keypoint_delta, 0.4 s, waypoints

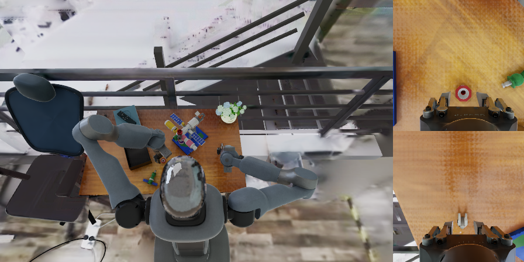R 166 1335 602, 0 83 56, -100 0 -1, 38. L -211 1344 527, -1 100 1, -70 0 -72, 49. Camera 1370, 0 88 48, 100 0 0

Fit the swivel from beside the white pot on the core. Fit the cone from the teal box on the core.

R501511505504500501495499501 L501500499496500496502501502
